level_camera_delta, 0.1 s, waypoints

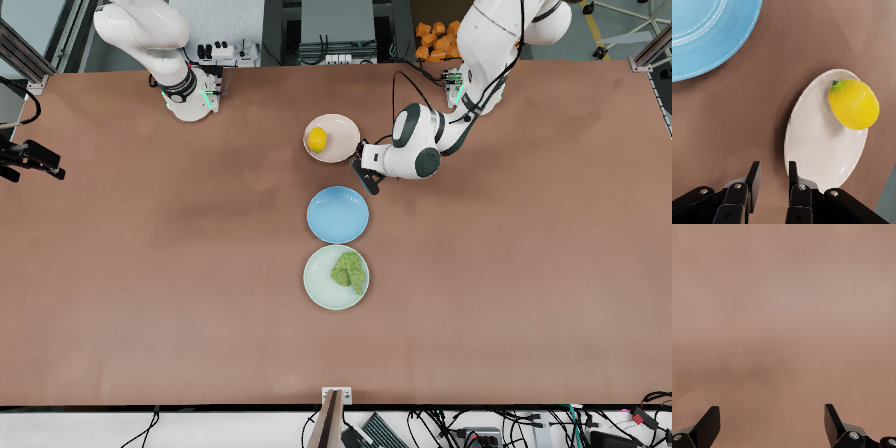R -602 583 311, 0 100 -1, -100 0 -4, 88. L 55 964 566, -40 78 49, -53 -63 57, 26. Camera 1046, -3 94 33, 100 3 0

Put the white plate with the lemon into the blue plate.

L485508502499501504501
